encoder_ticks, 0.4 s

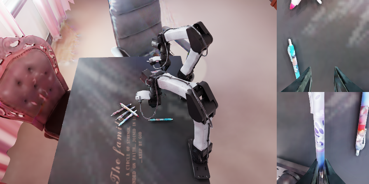R joints -50 83 47 -68 -11 -55, 128 -331 67, -1 31 -95, 6 -95 -31, 10. L joints -53 110 83 -61 0 -54, 220 -64 83, 2 -4 -100, 2 -100 4, 36. Camera 316 455 948, -1 -57 -82, -100 2 0
1481,2989,2579,1269,1921,1425,10,1446,3298,2996,1358,2052,1433,36

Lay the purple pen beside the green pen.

1625,2972,2537,1248,1775,1558,5,1453,3234,2934,1507,2156,1433,37
